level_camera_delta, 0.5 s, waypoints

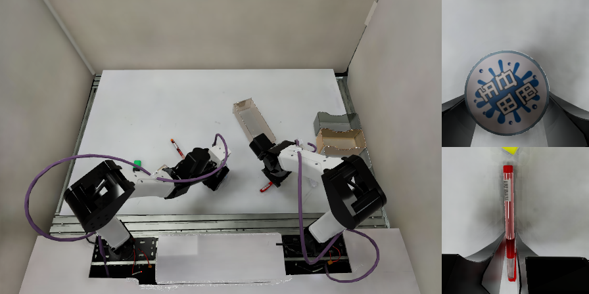R 201 911 399, 36 89 28, 61 1 -79, 10. L -14 899 418, 61 59 53, 66 -1 -75, 64. Camera 929, 0 86 50, 100 0 0

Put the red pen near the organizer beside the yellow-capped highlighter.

R503502498498500497490 L496502498502500502485
